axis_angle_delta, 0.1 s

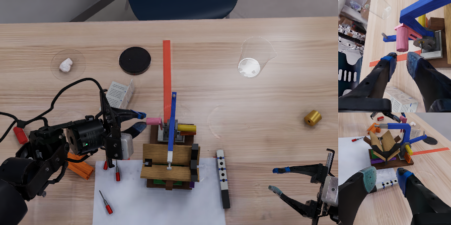R 219 -197 160, 37 91 -20, 93 -36 11, 25. L 355 49 126, 37 -84 -40, -74 -1 -67, 13. Camera 125 2 814, 33 -1 -94, -3 -100 0

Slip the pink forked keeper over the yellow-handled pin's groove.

right position: -0.1 0.0 -0.1; rotation: 0.00 0.84 0.54 0.3; gripper: 2.6
left position: 0.9 -0.8 0.2; rotation: 0.63 -0.66 -0.42 3.9; gripper: 0.0
